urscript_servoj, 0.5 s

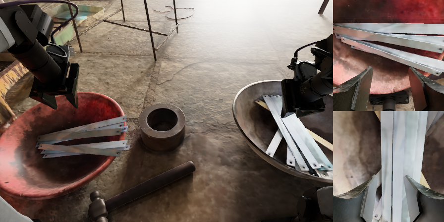R joints -19 81 58 -40 -6 -11, 297 -399 122, 48 -6 -88, -11 -99 1, 44. L joints -5 97 96 -70 0 0, 343 282 204, 32 -3 -95, -8 -100 0, 58. Camera -86 20 576, 70 -5 -72, -10 -99 -3
servoj([-0.3287, 1.4080, 1.0187, -0.6936, -0.0977, -0.1909]) # right
rq_move(127) # right
servoj([-0.0822, 1.6974, 1.6807, -1.2263, -0.0001, -0.0042]) # left
rq_move(84) # left

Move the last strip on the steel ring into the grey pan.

servoj([-0.3703, 1.2806, 1.3846, -1.2212, -0.1250, -0.2352]) # right
rq_move(80) # right
rq_move(83) # left
